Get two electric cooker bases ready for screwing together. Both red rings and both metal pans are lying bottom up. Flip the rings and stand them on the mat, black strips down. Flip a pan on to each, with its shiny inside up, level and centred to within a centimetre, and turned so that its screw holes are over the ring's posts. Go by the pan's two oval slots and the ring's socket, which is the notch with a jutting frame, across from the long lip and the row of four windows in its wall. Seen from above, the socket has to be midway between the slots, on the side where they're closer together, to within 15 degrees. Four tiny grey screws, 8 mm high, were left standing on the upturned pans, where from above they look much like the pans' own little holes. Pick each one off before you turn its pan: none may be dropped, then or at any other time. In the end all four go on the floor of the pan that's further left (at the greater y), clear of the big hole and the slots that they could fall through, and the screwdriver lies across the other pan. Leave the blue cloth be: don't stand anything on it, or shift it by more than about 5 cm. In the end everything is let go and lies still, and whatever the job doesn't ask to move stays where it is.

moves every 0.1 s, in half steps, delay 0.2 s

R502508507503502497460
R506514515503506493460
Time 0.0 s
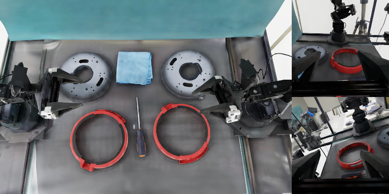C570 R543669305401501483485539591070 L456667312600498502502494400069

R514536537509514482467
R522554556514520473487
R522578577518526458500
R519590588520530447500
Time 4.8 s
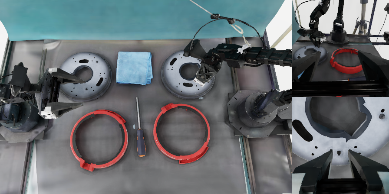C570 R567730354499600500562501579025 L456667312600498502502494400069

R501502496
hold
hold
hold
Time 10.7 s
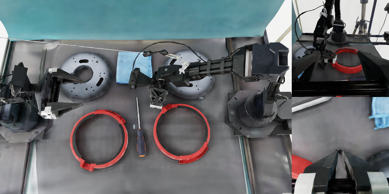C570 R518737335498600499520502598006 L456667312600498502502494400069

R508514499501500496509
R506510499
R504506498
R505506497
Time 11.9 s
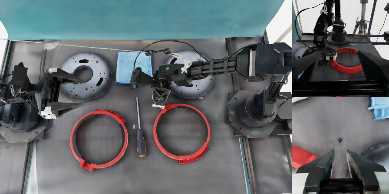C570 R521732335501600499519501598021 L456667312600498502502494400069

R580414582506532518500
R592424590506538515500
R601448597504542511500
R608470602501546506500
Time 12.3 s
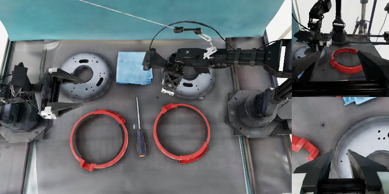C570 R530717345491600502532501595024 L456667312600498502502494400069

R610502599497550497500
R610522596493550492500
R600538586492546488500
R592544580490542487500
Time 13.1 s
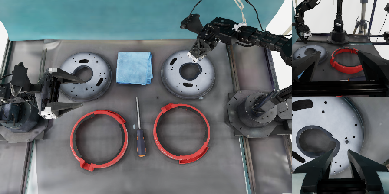C570 R562720375498600501574501567024 L456667312600498502502494400069

R506518502
R504510501
R506506502
R504506501
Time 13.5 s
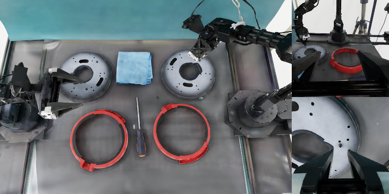C570 R564724377499600500577501564024 L456667312600498502502494400069

R507506501
R506504499
R504502501
R503502503
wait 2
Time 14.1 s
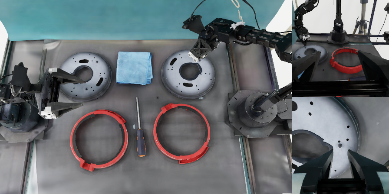C570 R565725377499600499577501564024 L456667312600498502502494400069

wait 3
R498504499
R498510499
R498518499
R500524497
R498524496
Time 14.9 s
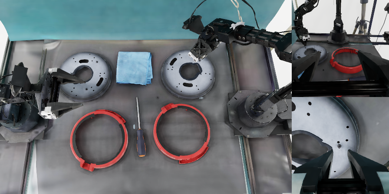C570 R565726377499600499577501564024 L456667312600498502502494400069

R497522497
R498516499
R498512499
R500508497
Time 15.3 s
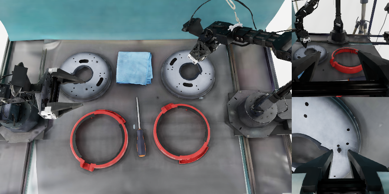C570 R565729377499600499577501564024 L456667312600498502502494400069

hold
hold
hold
hold
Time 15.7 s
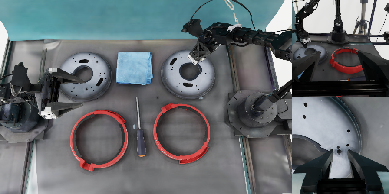C570 R565731377499600499577501564024 L456667312600498502502494400069

R498500499500500500476
R498500499500500500476
R498500499500500500488
R498500499500500500494
R498500499500500500494
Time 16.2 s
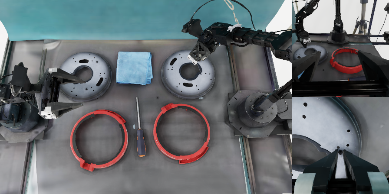C570 R565731377499600499577501564007 L456667312600498502502494400069

R498500499500500500494
R498492499
R500484500
R496464499502498501494
R491446498505498504494
R469430488510488510494
R450424475513480513494
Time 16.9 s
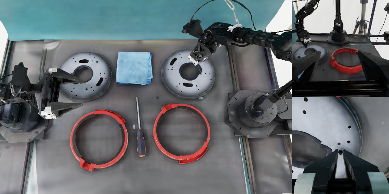C570 R566729375501600497577501564007 L456667312600498502502494400069

R425422453516468515494
R408424436516460518494
R392440421513454516494
R384454414508450512494
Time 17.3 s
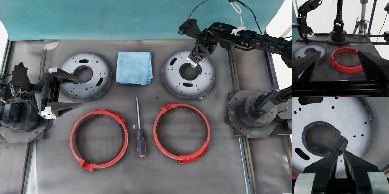C570 R558719368495600502568501574007 L456667312600498502502494400069

R381480409505452504494
R381502409501454498494
R385530410498458493494
R387542411496462492494
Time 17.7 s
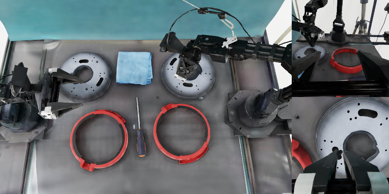C570 R539715352491599503543501590007 L456667312600498502502494400069

R393552419498466490494
R399554424498470490494
R418552442499478494494
R436548456500484497494
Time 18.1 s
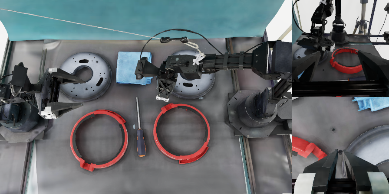C570 R522724336498600499522501598007 L456667312600498502502494400069

R458540479502490501494
R471534492500494503494
R479518501501498506494
R482508503501498506494
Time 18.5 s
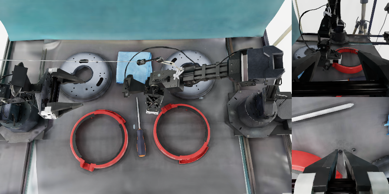C570 R514735328503600499513501599007 L456667312600498502502494400069

R485496503501498506494
R487492503
R487490503
R487486503501498506494
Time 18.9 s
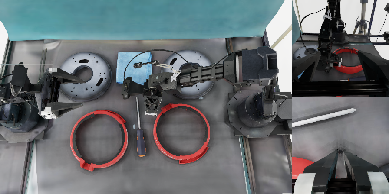C570 R513738328503600499513501599007 L456667312600498502502494400069

R487486503
R487486503
R492490504
R496492502
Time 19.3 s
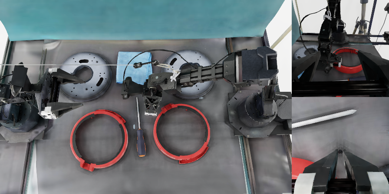C570 R512738328502600499512501599007 L456667312600498502502494400069

R496492502
R496492502
R499494504
R499496502
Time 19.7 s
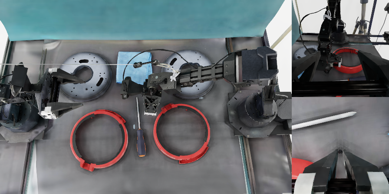C570 R512738328501600499512501599007 L456667312600498502502494400069

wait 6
R500502500
R500504500
R500508500
R500510500
R503514500
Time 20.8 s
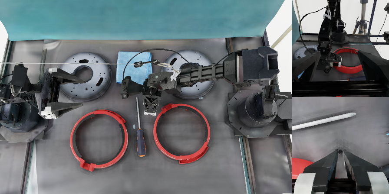C570 R511737328500600499512501599007 L456667312600498502502494400069

R504514498
R507516498
R507516501
R510516500
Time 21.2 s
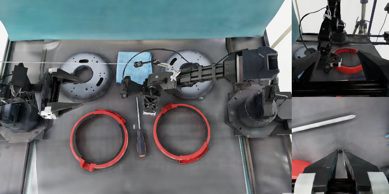C570 R510737328499600499512501599007 L456667312600498502502494400069

R508516499500500497514
R510516498501500496511
R510514500501500496508
R510514500
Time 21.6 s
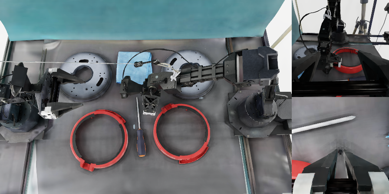C570 R510737328498600499512501599013 L456667312600498502502494400069

R507510501
R504506498
R503496500
R501488498
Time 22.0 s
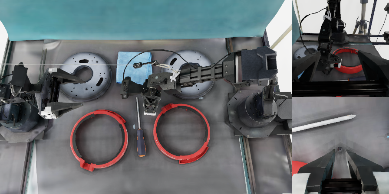C570 R511738328500600499511501599017 L456667312600498502502494400069

R500464497
R495444496499498502500
R481414482499486507535
R467396468500474513535
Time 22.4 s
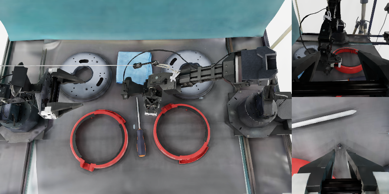C570 R513738328503600499512501599017 L456667312600498502502494400069

R452386438499452514523
R443380415497436513505
R431390388495420509500
R424402374493410505500
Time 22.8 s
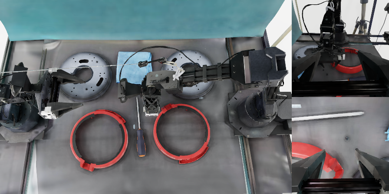C570 R509724323502600499493502600051 L456667312600498502502494400069

R421442362493402497500
R422478360492400491500
R427508367493406489500
R432522374492414491500
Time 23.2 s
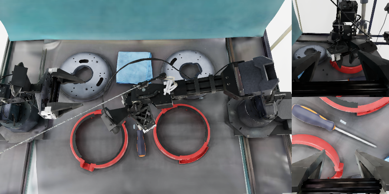C570 R497712303504600496441505580051 L456667312600498502502494400069

R448528402492436494500
R461528427493454499500
R476518460495476503500
R485508480496488505500
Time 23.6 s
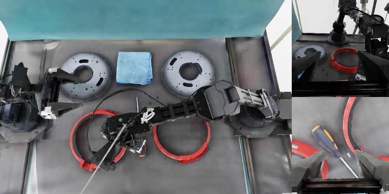C570 R487719284513599497411513543051 L456667312600498502502494400069

R489494491496494505500
R491488492496496505500
R492484491498498506500
R493480492498498506500
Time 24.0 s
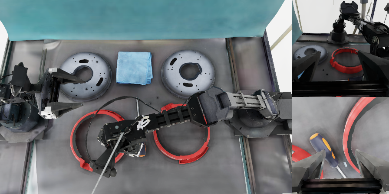C570 R486723281514599497408514537051 L456667312600498502502494400069

R493480492498498506500
R493480492
R493482492
R495484493
R498490496
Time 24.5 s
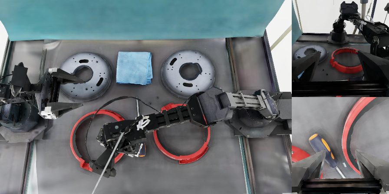C570 R485722281513599497408513537051 L456667312600498502502494400069

R498490499
R501492498
R500492497
R501492498
R500494500
R500496500
hold
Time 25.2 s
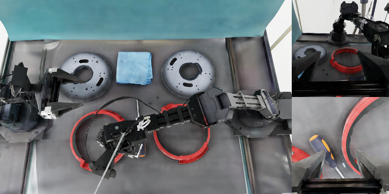C570 R485721280512599497407513536051 L456667312600498502502494400069

hold
hold
hold
hold
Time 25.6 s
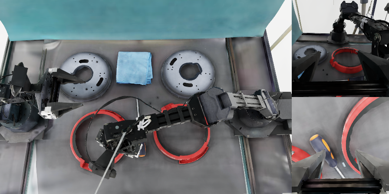C570 R485721280512599497407512536051 L456667312600498502502494400069

R499512502
R497522503
R496548505
R495568509500500497500
R499578507
R502584507501502493500
R504570508501502493500
